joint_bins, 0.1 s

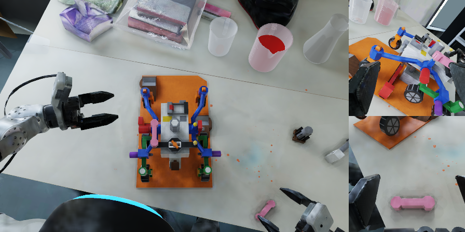R joints 29 -72 10 18 63 -36 70, 153 -262 57, 51 76 -40, 80 -59 -11, 81. L joints -43 87 -64 -1 -101 -6 -53, 295 133 156, 41 -90 -14, -79 -42 45, 73. Camera 83 -44 682, 37 6 -93, 16 -99 0

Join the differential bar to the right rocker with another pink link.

130 132 128 136 122 119 126 255 128 128 128 128 129 128 128 229
